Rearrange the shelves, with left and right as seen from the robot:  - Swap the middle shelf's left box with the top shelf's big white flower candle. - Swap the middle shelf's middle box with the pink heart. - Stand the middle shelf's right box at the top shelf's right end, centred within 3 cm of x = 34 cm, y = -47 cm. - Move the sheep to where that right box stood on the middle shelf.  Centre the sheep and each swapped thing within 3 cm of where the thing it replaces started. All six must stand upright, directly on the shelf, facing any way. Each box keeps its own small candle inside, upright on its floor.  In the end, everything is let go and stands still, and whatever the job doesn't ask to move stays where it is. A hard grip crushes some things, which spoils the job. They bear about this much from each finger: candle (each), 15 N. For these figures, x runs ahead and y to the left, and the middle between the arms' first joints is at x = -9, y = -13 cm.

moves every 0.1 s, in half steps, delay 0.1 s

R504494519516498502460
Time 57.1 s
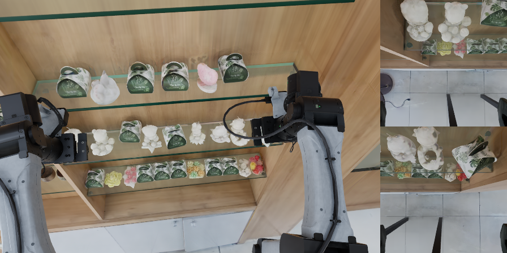C551 R558642357495588547599501510098 L421641344493587549599501512098

R505490539534498502460
R509492543548496504477
R513486544560494506500
R517482542566494504500
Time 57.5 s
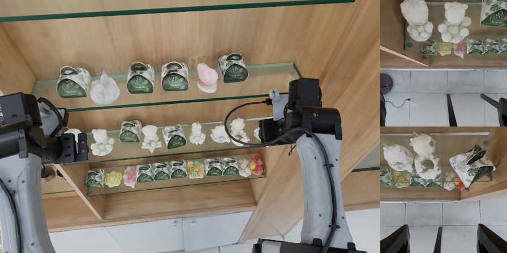C551 R560646360494581558600501509057 L421641344493587549599501512098

R516482544570492503500
R516482546570490501500
R516478544571490499500
R516472544571490497500
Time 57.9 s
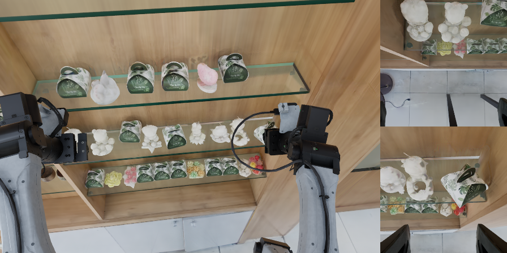C551 R565651363493563577600501508057 L421641344493587549599501512098

R515470540573490497500
R516470536569492497500
R516470532565492496500
R515476528549494498500
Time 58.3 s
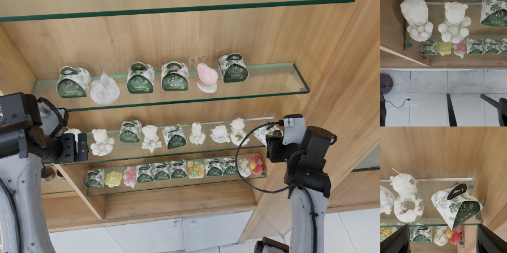C551 R569657367493542591600500508057 L421641344493587549599501512098

R513482524534496498500
R510488519522496499500
R504490513514496500500
R505500509508498503500
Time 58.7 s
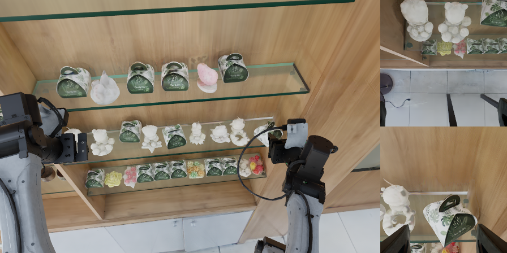C551 R571658369493532594600498508057 L421641344493587549599501512098

R505504507506498503500
R505510507
R505512505501498504500
R503508504
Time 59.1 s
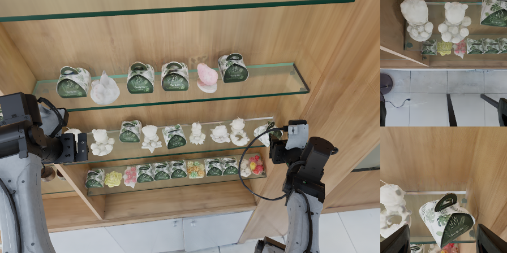C551 R572661370493532594600499508057 L421641344493587549599501512098

R503506504
R501510504501498504500
R501508504
hold
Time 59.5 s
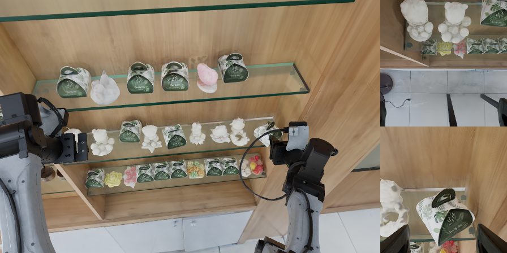C551 R573663371493533594600500508057 L421641344493587549599501512098

hold
R498496502
R496496501
hold
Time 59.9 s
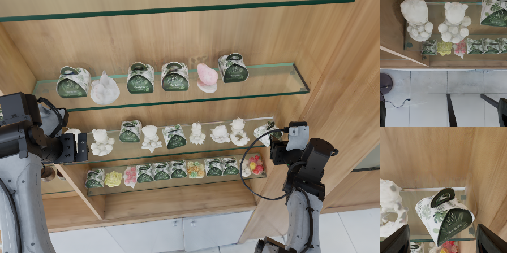C551 R573663371492532594600500508057 L421641344493587549599501512098

hold
hold
hold
hold
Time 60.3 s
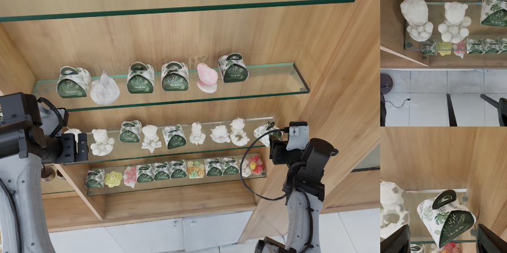C551 R573662371491531595600501509057 L421641344493587549599501512098

hold
R504498519502504496500
R509496537507506495500
R510502552507506495500
R505502555507506495500
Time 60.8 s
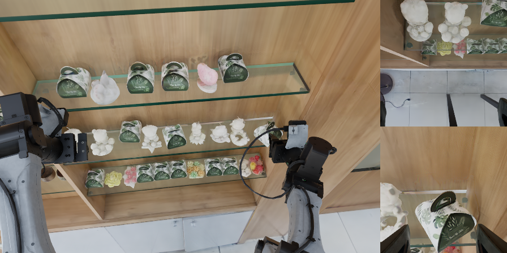C551 R573664374492531595600501508057 L421641344493587549599501512098

R503498555507506495500
R505492557509506495500
R507488557509506495500
R507482557511506495500
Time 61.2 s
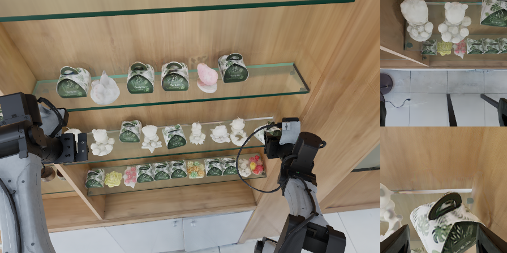C551 R572670381491534594600502509057 L421641344493587549599501512098

R508472545511506493500
R507472541511504493500
R507474537511504495500
R505480537509504495500
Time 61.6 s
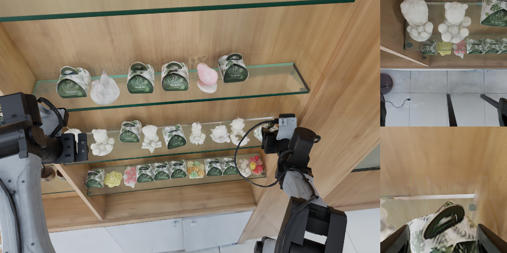C551 R572672387491533594600502509057 L421641344493587549599501512098

R504482531506504497500
R503484527504504497491
R501488524502502498491
R499492524502502498495
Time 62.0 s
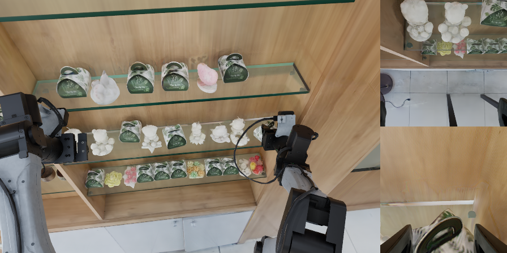C551 R572672390492531595600501508049 L421641344493587549599501512098

R499498524
R497498520
R500498514
R499498510
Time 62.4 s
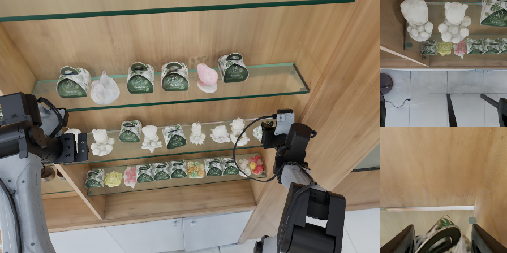C551 R572672392492530595600500508049 L421641344493587549599501512098

R499498510
R499498510
R501498508
R501498506
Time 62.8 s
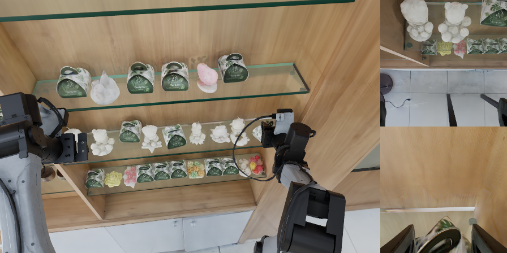C551 R572672393492530595600500508049 L421641344493587549599501512098

R502498502
hold
hold
hold
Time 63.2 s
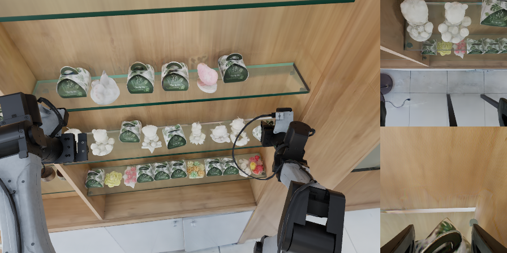C551 R572672393493531595600501508049 L421641344493587549599501512098

hold
R500498500500500500486
R500498500500500500486
R500502500498500500492
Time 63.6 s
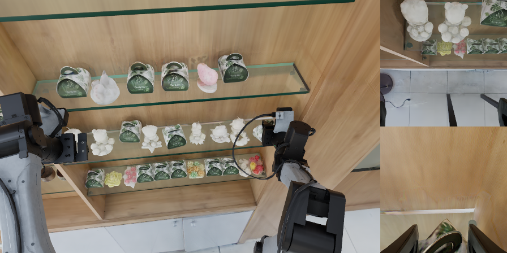C551 R572671394493530595600500507040 L421641344493587549599501512098

R498506498
R498504498
R498504498
R498504498
R498504498
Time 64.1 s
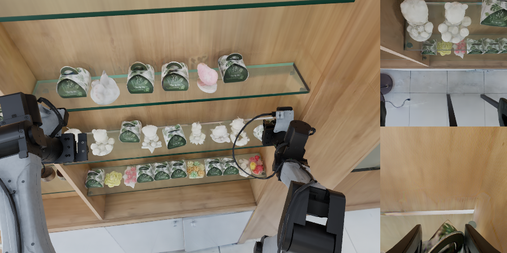C551 R572671394493531595600500507036 L421641344493587549599501512098

R498504498
R498504498
R498504498
R498504498
R498504498
R500504498
R500504498
R500504498
R500504498
R500504498
R500504498
R500504498
R500504498
hold
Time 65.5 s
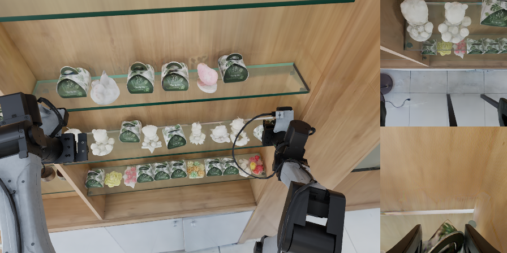C551 R572671394493531595600500507036 L421641344493587549599501512098

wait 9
R498498498
R497492496498500502500
R495486493
R495478495
R494468499
R494460503506500501500
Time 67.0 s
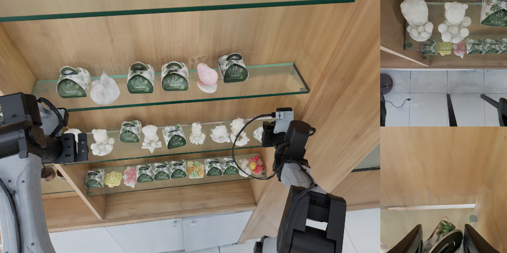C551 R571672392493535594600501507035 L421641344493587549599501512098

R495460505508500499500
R495460509510500499500
R496460512510500497500
R498458514512500498500
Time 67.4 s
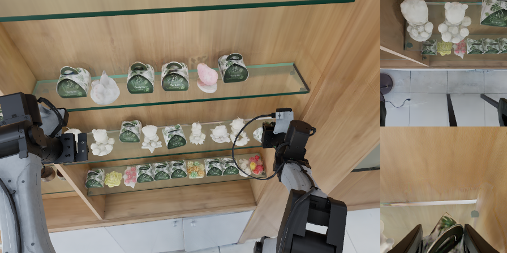C551 R571672391493536593600502507035 L421641344493587549599501512098

R498458514512500498500
R498458514512500498500
R500460512512500498500
R505462511512500498500
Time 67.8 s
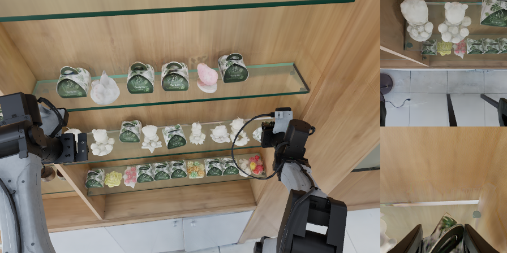C551 R570671391492536593600502508035 L421641344493587549599501512098

R505468509510502497500
R503474506510502497500
R503480504508500497500
R502486502506500499500
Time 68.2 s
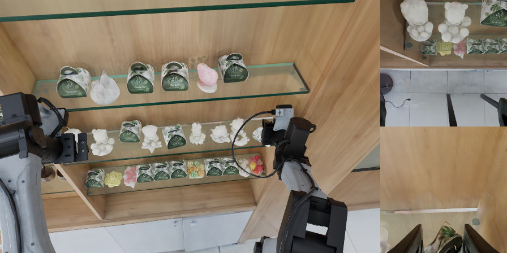C551 R570667392492533594600501508035 L421641344493587549599501512098

R502494502
hold
hold
hold
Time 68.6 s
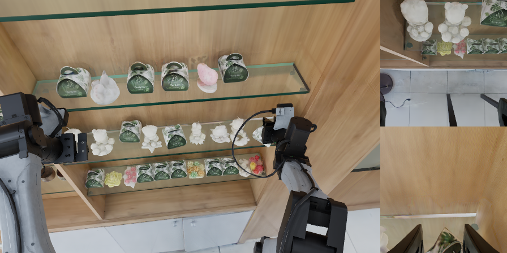C551 R570666393492531595600501508035 L421641344493587549599501512098

hold
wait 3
R495498477496500501500
R490492454492498503500
R483480431490498503500
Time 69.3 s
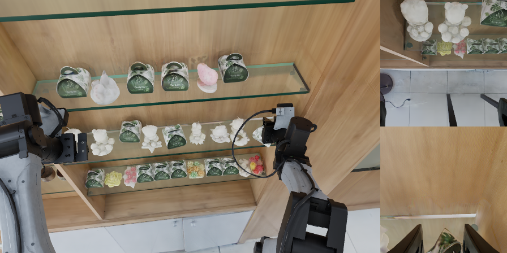C551 R570664391493530595600500508035 L421641344493587549599501512098

R478484417487498504500
R477500410483498506500
R482532433479498507500
R483524425475500507500
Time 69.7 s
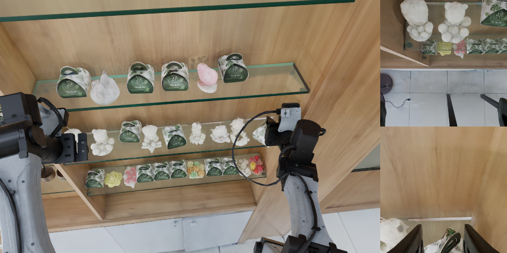C551 R568651379494525597600499507035 L421641344493587549599501512098

R483506411475502507500
R488462406479510503500
R495418417486516500500
R503398448486522500500
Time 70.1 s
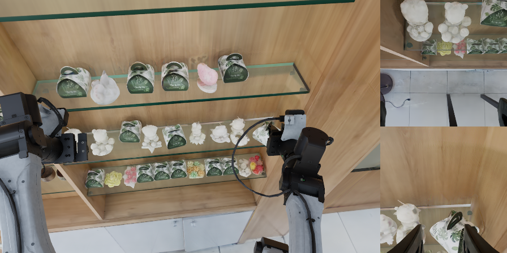C551 R566640367498526596600499503035 L421641344493587549599501512098

R510408471480528501500
R510418487475528505500
R515420494475532505500
R518422502477530505500
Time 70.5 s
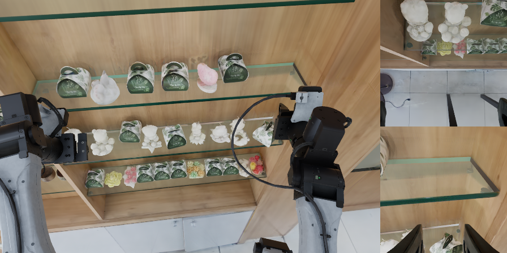C551 R565613364508523597600497492035 L421641344493587549599501512098

R515420506479530505500
R516434532481524506500
R513440554485520506500
R516484577485514504500
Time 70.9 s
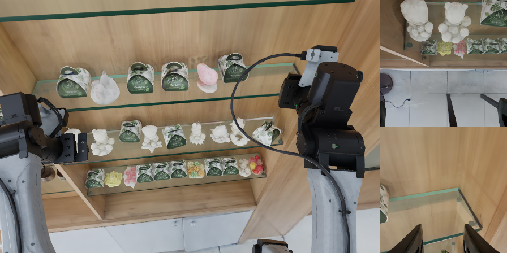C551 R566594368516523596599499484035 L421641344493587549599501512098

R515518589485508504500
R513538570486504502500
R513536572490502501500
R514526576
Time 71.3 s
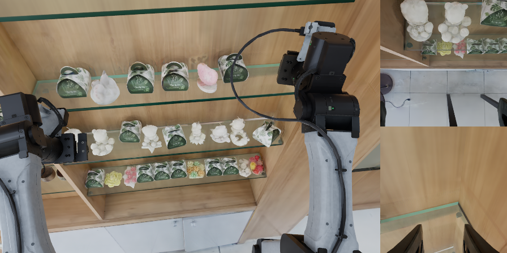C551 R567593380519528594598500480035 L421641344493587549599501512098

R510516560
R515520569
R515522571
R512516562
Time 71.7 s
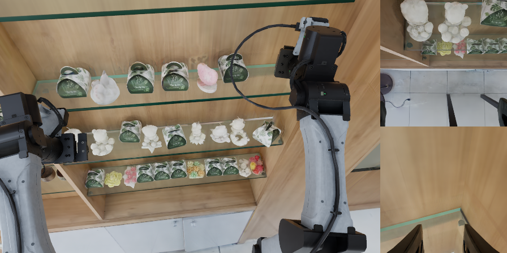C551 R570596390520529594598500479035 L421641344493587549599501512098

R510524562
R508526551
R508522549
R508524545
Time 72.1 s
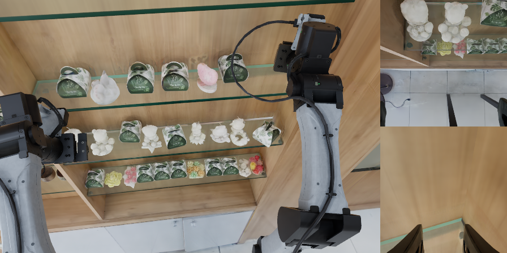C551 R571598397521528594598500478035 L421641344493587549599501512098

R505532537
R503536527494498499500
R500542518492498499500
R500546514490498501500
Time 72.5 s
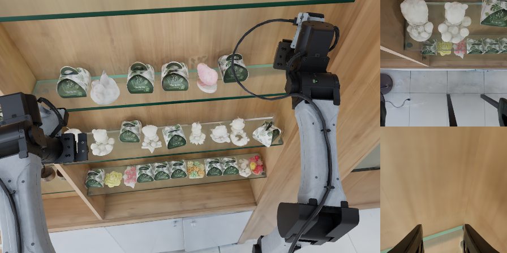C551 R572599400521527594598501478035 L421641344493587549599501512098

R500548512490498501500
R501542510492498499500
R499532508494498499500
R499522504
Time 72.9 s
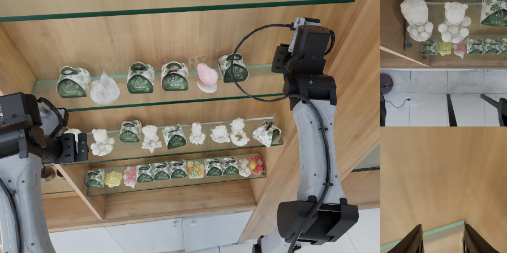C551 R572604401521531593598500478035 L421641344493587549599501512098

R500512502
R500512502
R500514500
R500514500
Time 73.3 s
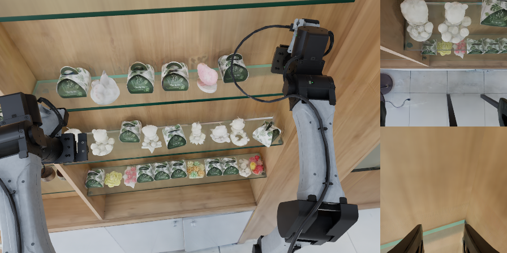C551 R572605401521531593598500478035 L421641344493587549599501512098

R498512500
R498506500
hold
hold
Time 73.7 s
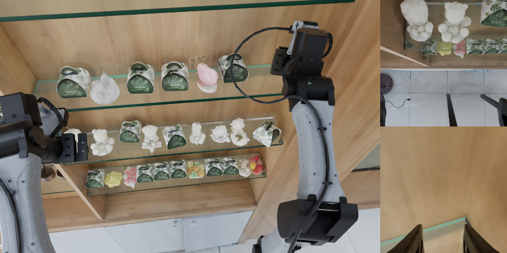C551 R572606401520532593598500478035 L421641344493587549599501512098

hold
hold
hold
hold
R500500500500500500523
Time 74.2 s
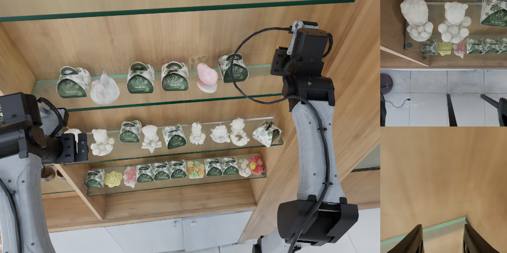C551 R572606401520532593598500479035 L421641344493587549599501512098

R500500500500500500523
R500500500500500500513
hold
hold
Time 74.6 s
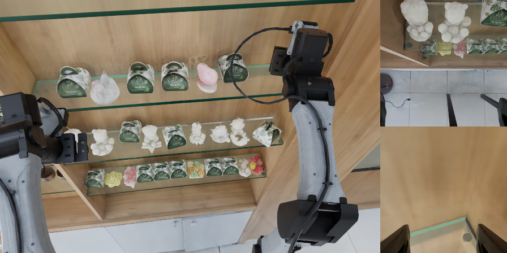C551 R572606401520532593598500479058 L421641344493587549599501512098

hold
R499488490
R499476480498500500500
R492474453
R485472426
R485482426
R482496421498500502500
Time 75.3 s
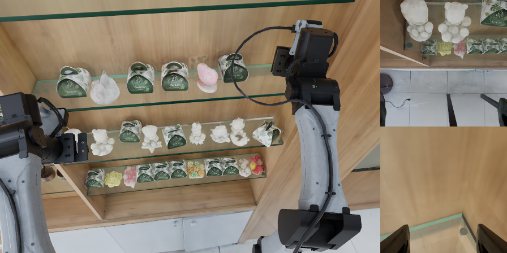C551 R571600392520529594598500479058 L421641344493587549599501512098

R475512426496496501500
R471528428492494503500
R462542437496484501513
R455554444502474502513
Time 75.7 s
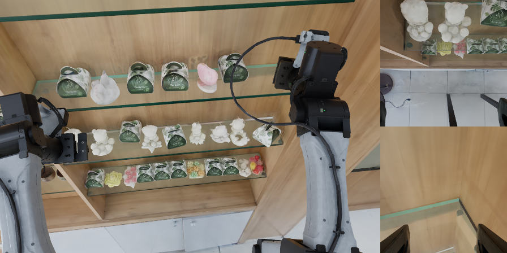C551 R568600379518527595598500481064 L421641344493587549599501512098

R457578470502468502507
R462578495506466501500
R468570512508468499500
R470570514506468499500
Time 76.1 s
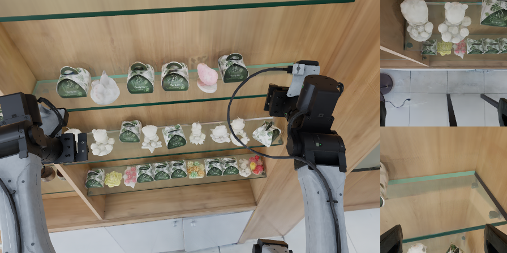C551 R563616373504529596600502495070 L421641344493587549599501512098

R472564511508468497500
R475562507508470497500
R477536505508476497500
R477538505508476497500
